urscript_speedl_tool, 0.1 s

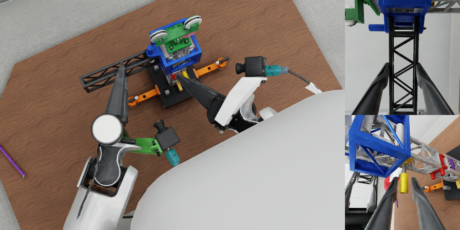R 25 644 172, -74 24 63, 45 87 20, 18. L -71 609 162, 12 0 99, -1 100 0, 34. Camera 817, 0 99 17, 100 0 0

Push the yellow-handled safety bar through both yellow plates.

speedl(in_tool([-0.005, -0.004, -0.038, 0.03, 0.00, 0.00]), a=5) # right
rq_move(148) # right
speedl(in_tool([0.000, 0.000, 0.000, 0.00, 0.00, 0.00]), a=5) # left
rq_move(255) # left
